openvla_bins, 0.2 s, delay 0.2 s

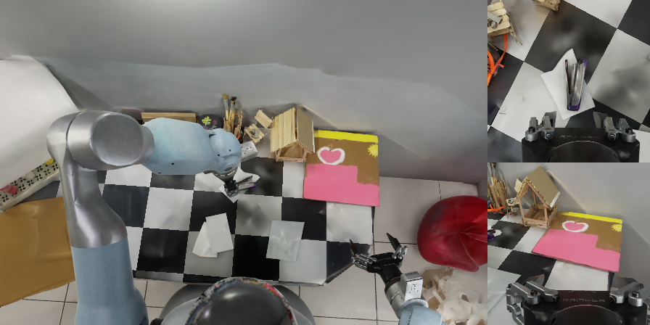R 344 203 1110, -15 -53 83, 98 -16 7, 104. L -46 70 1215, 2 33 94, 38 87 -31, 57. Camera 1233, 2 -34 -94

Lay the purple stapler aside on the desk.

128 128 128 128 128 128 255 132 128 130 126 126 131 139
